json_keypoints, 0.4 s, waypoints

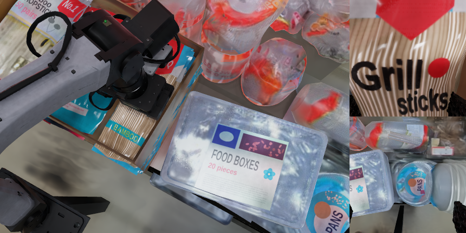R 273 -278 423, 47 0 -88, -3 -100 -2, 94. L 283 137 205, -1 -12 -99, 4 -99 12, 78. Camera 153 -3 899, 19 10 -98, 47 -88 0
{"right": {"points": [216.3, -278.1, 528.9, 274.7, -220.6, 424.3, 271.8, -334.6, 422.2]}, "left": {"points": [284.8, 151.3, 324.2, 285.2, 88.1, 210.9, 281.6, 185.7, 199.2]}}

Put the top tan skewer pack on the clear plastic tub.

{"left": {"points": [285.5, 153.4, 361.0, 286.4, 99.4, 246.9, 283.9, 177.6, 237.1]}}
